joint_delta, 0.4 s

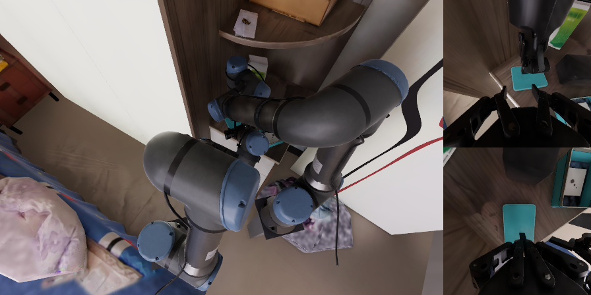R joints -67 -102 -119 -55 91 102, 467 -167 732, -12 -2 -99, -98 -17 12, 1. L joints -131 -112 -131 5 117 -39, 403 -148 750, 65 3 -76, 7 -100 2, 60. Camera -78 36 1648, 41 -10 -91, -24 -97 0

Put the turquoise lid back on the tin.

R499499503499501496499 L482490529446527445501
